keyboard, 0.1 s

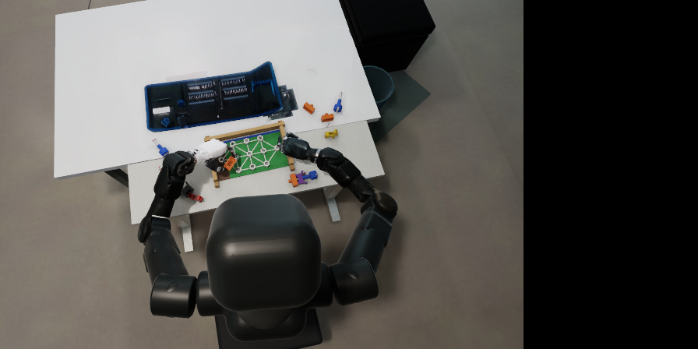R 86 1103 516, -22 64 73, -97 -6 -23, 37, tips -33 85 168, -36 142 179, -33 94 115, -52 95 113, -70 99 108. L -128 1067 396, 51 83 -23, 52 -9 85, 46, tips 3 83 165, 5 149 178, 14 99 112, 32 102 111, 50 107 111. Camera 1151, -1 95 31, 100 1 0

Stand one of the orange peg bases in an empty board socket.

R> z4 L> d7 f9 s1 k1 l2 x46
